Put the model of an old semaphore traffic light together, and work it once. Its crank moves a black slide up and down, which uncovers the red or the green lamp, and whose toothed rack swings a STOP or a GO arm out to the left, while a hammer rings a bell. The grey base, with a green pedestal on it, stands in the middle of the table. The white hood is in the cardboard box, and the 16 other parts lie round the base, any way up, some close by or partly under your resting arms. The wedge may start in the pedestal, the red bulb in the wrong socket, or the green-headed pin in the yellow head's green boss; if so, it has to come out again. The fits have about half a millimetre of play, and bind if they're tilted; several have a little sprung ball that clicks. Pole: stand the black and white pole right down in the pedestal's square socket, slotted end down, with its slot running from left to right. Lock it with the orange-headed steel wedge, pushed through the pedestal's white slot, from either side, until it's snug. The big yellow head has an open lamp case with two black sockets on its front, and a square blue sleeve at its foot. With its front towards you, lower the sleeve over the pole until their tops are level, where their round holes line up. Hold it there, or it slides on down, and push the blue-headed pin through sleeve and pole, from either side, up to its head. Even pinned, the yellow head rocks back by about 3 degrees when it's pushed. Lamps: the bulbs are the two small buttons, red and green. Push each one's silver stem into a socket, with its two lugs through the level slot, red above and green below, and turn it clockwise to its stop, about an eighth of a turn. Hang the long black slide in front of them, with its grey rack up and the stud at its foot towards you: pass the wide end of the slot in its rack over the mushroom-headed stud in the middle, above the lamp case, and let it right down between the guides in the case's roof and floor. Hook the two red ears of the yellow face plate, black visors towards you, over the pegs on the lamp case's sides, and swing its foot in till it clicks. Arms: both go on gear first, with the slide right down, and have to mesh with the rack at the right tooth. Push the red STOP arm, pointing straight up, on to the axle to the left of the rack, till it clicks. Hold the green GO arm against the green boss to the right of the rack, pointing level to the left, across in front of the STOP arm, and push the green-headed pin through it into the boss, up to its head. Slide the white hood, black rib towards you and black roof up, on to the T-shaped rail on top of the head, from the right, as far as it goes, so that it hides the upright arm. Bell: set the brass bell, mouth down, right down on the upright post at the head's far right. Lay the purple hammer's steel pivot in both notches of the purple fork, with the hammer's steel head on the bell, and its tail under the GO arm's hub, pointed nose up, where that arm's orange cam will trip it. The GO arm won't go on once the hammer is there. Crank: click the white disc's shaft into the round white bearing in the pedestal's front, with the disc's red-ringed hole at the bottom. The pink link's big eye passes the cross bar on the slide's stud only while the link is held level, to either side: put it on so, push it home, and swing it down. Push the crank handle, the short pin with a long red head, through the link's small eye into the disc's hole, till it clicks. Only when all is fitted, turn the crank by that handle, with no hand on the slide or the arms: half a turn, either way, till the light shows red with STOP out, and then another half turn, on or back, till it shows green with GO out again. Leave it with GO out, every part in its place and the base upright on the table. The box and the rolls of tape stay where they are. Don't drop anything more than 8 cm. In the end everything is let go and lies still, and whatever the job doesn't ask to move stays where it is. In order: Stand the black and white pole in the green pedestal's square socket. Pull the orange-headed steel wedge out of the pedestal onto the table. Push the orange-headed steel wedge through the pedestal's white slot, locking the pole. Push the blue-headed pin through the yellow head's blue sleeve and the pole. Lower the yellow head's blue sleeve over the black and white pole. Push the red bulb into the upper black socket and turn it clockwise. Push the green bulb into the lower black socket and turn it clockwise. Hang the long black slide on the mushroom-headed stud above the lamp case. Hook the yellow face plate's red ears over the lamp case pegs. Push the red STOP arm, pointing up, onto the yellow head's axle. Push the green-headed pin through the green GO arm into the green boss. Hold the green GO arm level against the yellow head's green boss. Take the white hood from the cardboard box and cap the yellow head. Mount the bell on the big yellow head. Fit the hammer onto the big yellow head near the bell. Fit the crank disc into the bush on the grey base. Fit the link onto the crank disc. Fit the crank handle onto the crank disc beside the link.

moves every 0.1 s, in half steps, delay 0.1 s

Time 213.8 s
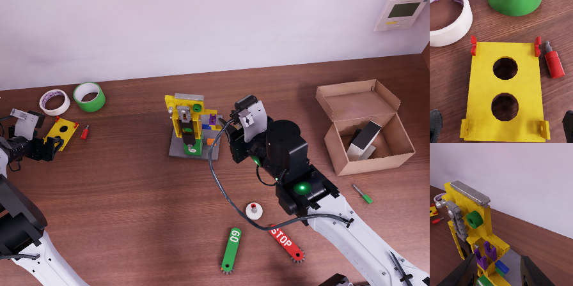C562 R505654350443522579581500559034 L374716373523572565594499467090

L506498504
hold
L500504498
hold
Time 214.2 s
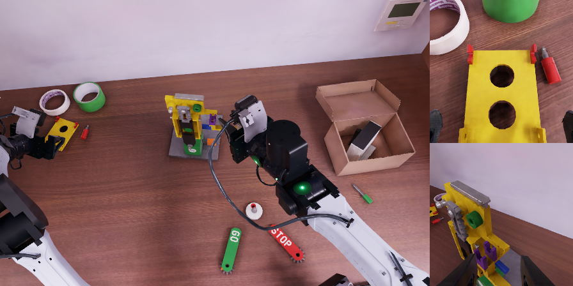C562 R505654350443522579581500559034 L375715374525571566594500465090

hold
hold
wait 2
L502508508
L505518518
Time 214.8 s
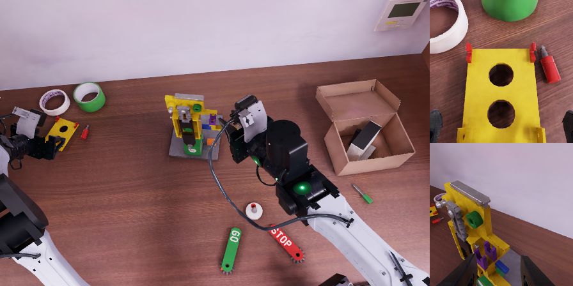C562 R505654350443522579581500559034 L375715374525571566594500465090

L509526525
L510530529
L505520522
L497508512
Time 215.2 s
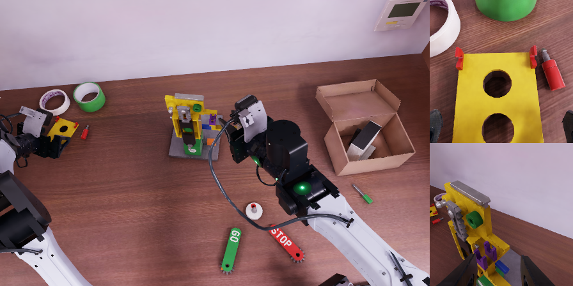C562 R505654350443522579581500559034 L377720378527571565593499463090

L492498505500494502500
L490496505502494502500
L491500509502494502500
L493506514500494502500
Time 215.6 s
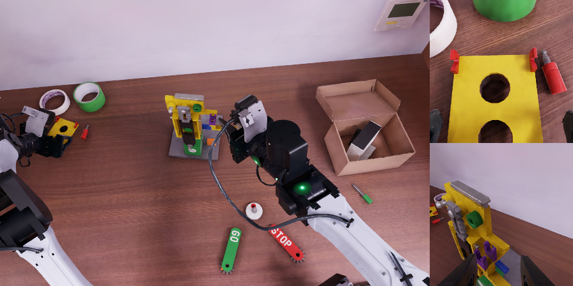C562 R505654350443522579581500559034 L377720378526571565593499463090

L499516514
L503520516
L503520516
L501516514
